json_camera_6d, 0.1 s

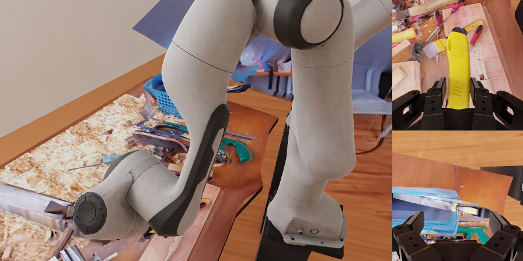R 126 -314 1155, 2 77 64, 94 20 -27, 85. L -98 234 827, 24 29 92, 83 43 -36, 32. Camera 808, 0 -76 -65
{"right": {"position": [0.126, -0.314, 1.155], "rotation": [0.332, -0.610, 0.719, 0.943, 0.199, -0.267], "gripper": 0.085}, "left": {"position": [-0.098, 0.234, 0.827], "rotation": [0.506, -0.851, 0.137, 0.827, 0.435, -0.356], "gripper": 0.032}}

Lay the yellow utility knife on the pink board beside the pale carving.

{"right": {"position": [0.126, -0.314, 1.155], "rotation": [0.332, -0.610, 0.719, 0.943, 0.199, -0.267], "gripper": 0.085}, "left": {"position": [-0.111, 0.275, 0.817], "rotation": [0.404, -0.892, 0.205, 0.902, 0.350, -0.253], "gripper": 0.000}}
